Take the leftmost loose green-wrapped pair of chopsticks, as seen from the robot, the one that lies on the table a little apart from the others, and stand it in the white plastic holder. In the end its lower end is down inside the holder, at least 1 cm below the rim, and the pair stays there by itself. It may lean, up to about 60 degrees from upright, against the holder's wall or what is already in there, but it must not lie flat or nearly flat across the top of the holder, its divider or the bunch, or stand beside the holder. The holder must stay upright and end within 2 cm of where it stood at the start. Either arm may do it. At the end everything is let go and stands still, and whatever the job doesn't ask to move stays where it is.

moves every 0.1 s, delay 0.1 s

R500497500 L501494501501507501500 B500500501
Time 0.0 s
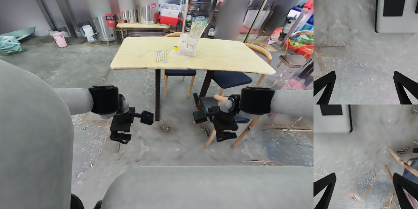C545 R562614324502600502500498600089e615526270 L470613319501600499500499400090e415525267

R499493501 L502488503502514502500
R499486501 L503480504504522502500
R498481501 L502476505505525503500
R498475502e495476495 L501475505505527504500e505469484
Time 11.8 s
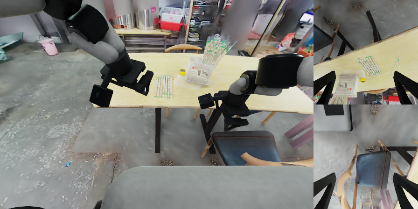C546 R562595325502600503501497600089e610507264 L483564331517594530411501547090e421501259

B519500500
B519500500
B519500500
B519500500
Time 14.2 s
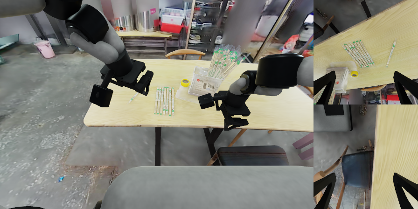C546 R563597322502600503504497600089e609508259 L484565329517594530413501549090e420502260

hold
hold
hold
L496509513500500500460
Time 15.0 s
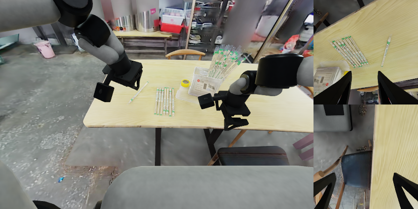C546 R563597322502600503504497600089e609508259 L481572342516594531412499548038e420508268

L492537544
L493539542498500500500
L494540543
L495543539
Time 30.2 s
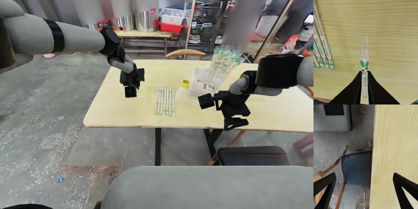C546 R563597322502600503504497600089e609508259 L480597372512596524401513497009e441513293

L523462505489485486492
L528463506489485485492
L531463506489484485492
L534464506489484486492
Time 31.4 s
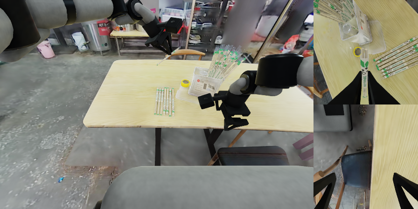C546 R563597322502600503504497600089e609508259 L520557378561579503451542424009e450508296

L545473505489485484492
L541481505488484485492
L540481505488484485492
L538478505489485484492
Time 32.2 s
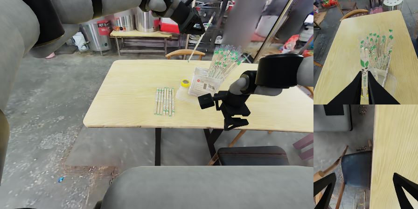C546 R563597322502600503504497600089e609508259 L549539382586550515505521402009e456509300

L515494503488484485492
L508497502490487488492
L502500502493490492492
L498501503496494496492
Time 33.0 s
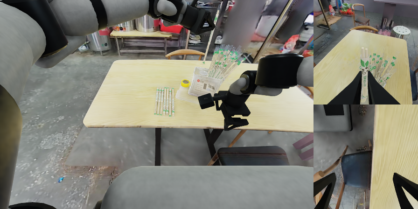C546 R563597322502600503504497600089e609508259 L555536382590534527529500404009e454514302

L498503502
L498502502
L498502502
L498502502
L498502502
L498502502
L499501501
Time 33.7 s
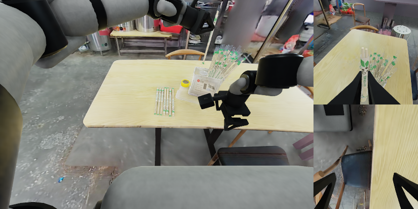C546 R563597322502600503504497600089e609508259 L555536382590534527529500404009e454514302

hold
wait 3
L497502499
L494504498
L494508498
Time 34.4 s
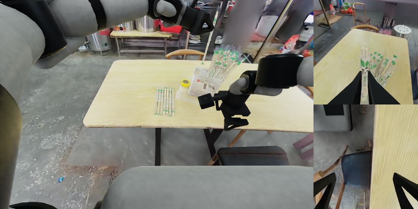C546 R563597322502600503504497600089e609508259 L554537382590535528529500404009e453515302

L495511499
L498521499
L499532499
L499543499
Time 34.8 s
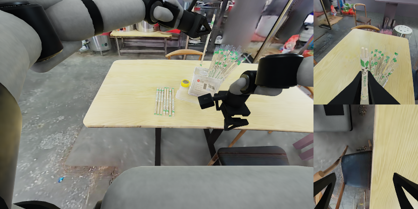C546 R563597322502600503504497600089e609508259 L553540382590534529530501405009e451517301

L500546499
L501545499
L502544498
L502537499
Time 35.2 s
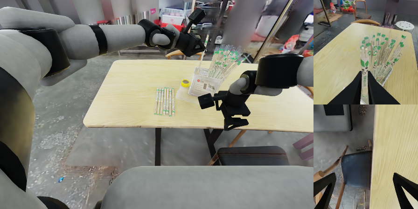C546 R563597322502600503504497600089e609508259 L552557382590534528530501405009e450524303

L500532500
L500524501
L501518500e501513502
L501513500
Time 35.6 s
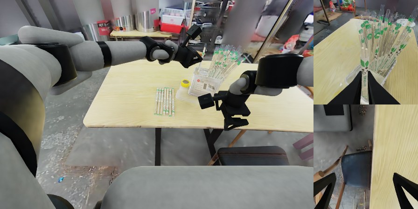C546 R563597322502600503504497600089e609508259 L552568382589534528530501405009e450530304

L501511500
L502502500
L503500500
hold
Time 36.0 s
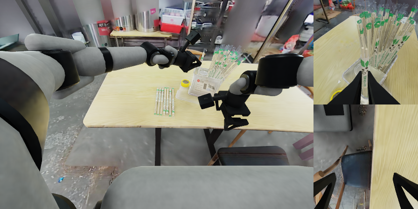C546 R563597322502600503504497600089e609508259 L552572381589535528530500405009e450532304

hold
hold
hold
hold
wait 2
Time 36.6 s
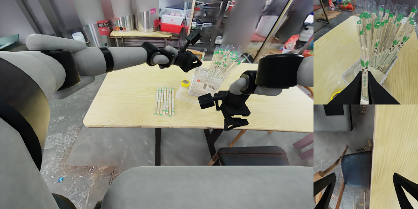C546 R563597322502600503504497600089e609508259 L552571381589535528530500405009e451532305

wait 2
L499500500500500500540
L499500500500500500540
L500500500500500500535
L499500500500500500514
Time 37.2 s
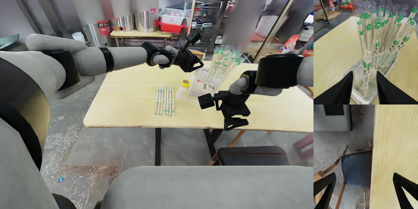C546 R563597322502600503504497600089e609508259 L552571381590535528530500405042e451532305

hold
hold
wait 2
L492498497
L484496494
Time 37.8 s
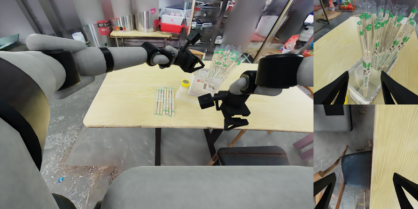C546 R563597322502600503504497600089e609508259 L552571381590534528530500405050e450532304

L474491491
L469485489
L468482488
L469480488
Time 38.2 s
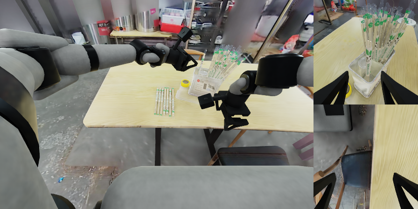C546 R563597322502600503504497600089e609508259 L542567379589534530531501405050e443529300

L476483489
L484486491
L493493493
L500497494
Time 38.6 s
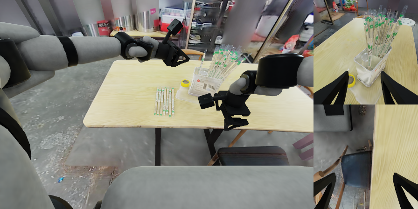C546 R563597322502600503504497600089e609508259 L533561377589534530532502405050e436524295

L502500495
L503500495
L503500495
L503500495
L503500495
L502500495
L502499496
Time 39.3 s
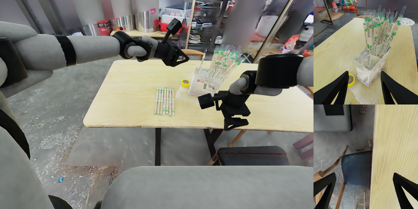C546 R563597322502600503504497600089e609508259 L533561377589534530531501405050e436523295

L501499498
hold
hold
hold
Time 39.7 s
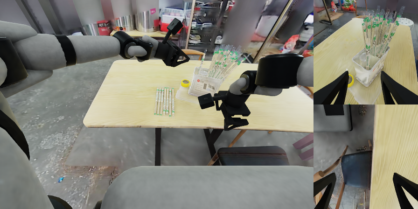C546 R563597322502600503504497600089e609508259 L533561376589534529530501405050e436523294

hold
hold
hold
hold
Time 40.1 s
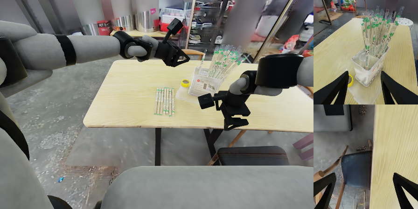C546 R563597322502600503504497600089e609508259 L533561376589534529530501405050e436523294

hold
hold
hold
hold
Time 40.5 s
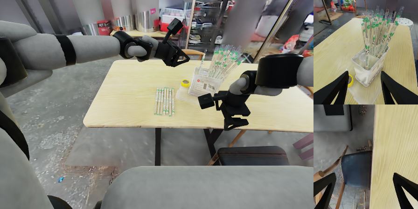C546 R563597322502600503504497600089e609508259 L533561376589534529530501405050e436523294

done
